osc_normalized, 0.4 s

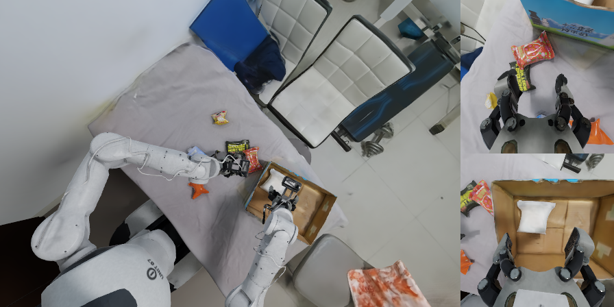R 616 -123 155, 46 20 -86, 41 -91 1, 110. L 541 98 112, 54 -31 -79, -71 -67 -23, 71. Camera 498 86 1146, 5 7 -100, 78 -62 -1

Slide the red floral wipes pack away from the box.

[-0.004, 0.008, -0.001, 0.009, 0.003, -0.001, -0.85, 0.237, -0.040, -0.030, -0.121, -0.088, 0.183, -0.17]
